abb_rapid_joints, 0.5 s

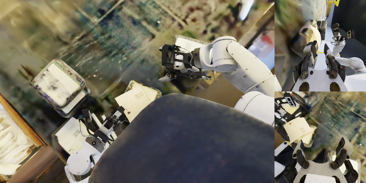R joints -123 -57 120 -129 -43 -39 42, 320 -278 163, 63 54 -56, 65 -76 0, 113. L joints 87 -87 -74 -88 5 -5 -65, 313 -58 100, 14 -98 -17, 5 -16 99, 22. Camera 175 -6 979, 16 -17 -97, -72 -69 0
T_ROB_R: MoveAbsJ [-123.1,-56.9,120.2,-129.0,-42.6,-38.8,42.3], vmax, fine, tool0;
T_ROB_R: g_MoveTo 112.7;
T_ROB_L: MoveAbsJ [87.1,-86.8,-74.2,-88.5,5.1,-5.0,-65.1], vmax, fine, tool0;
T_ROB_L: g_MoveTo 21.7;

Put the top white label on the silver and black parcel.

T_ROB_R: MoveAbsJ [-124.4,-55.2,120.1,-129.1,-42.7,-37.6,40.7], vmax, fine, tool0;
T_ROB_R: g_MoveTo 112.1;
T_ROB_L: MoveAbsJ [85.5,-81.6,-72.5,-92.1,11.5,-16.4,-66.3], vmax, fine, tool0;
T_ROB_L: g_MoveTo 30.7;
